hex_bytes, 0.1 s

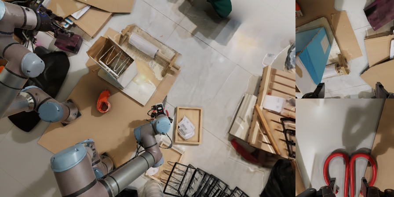R 95 1154 -17, 5 99 16, -95 0 31, 47. L -376 777 404, 40 87 28, -59 0 81, 88. Camera 1204, 0 100 8, 100 0 0

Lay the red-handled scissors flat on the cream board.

7FE8008098047FA80286D800800800800800800000
